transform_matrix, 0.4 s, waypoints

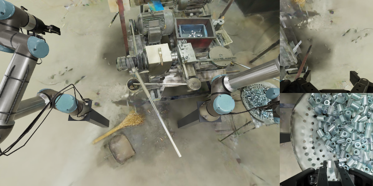R 31 -945 748, -5 -1 -100, 17 -99 1, 20. L 376 550 1204, 46 0 -89, 2 100 1, 88. Camera -237 12 1846, 34 2 -94, 1 -100 -2
right matrix: 0.984 0.171 -0.050 0.031 0.171 -0.985 -0.014 -0.945 -0.052 0.006 -0.999 0.748; gripper: 0.020
left matrix: -0.887 0.019 0.462 0.376 0.022 1.000 0.001 0.550 -0.462 0.011 -0.887 1.204; gripper: 0.088

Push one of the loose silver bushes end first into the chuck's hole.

right matrix: 0.985 0.167 -0.050 0.031 0.167 -0.986 -0.007 -0.945 -0.051 -0.002 -0.999 0.741; gripper: 0.019
